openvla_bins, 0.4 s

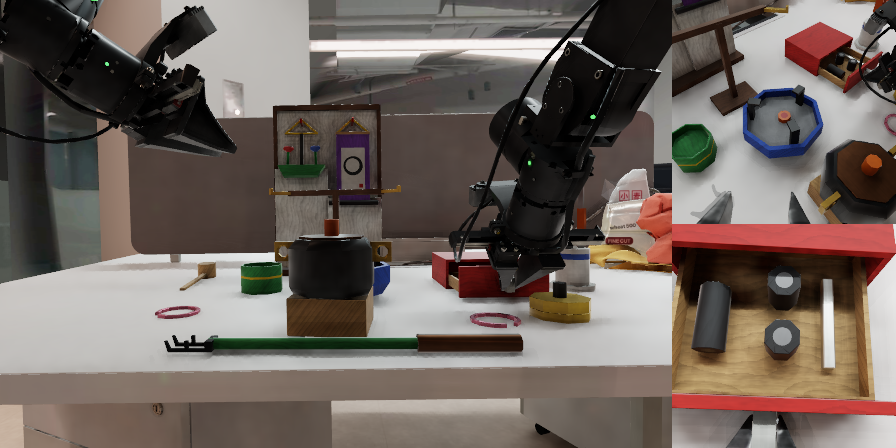R 218 72 528, 2 73 68, 100 -1 -1, 10. L -125 -83 440, 65 39 65, 70 1 -71, 28. Camera 118, -2 -100 -3

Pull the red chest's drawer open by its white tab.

127 128 122 128 128 128 0 128 128 128 128 128 128 83
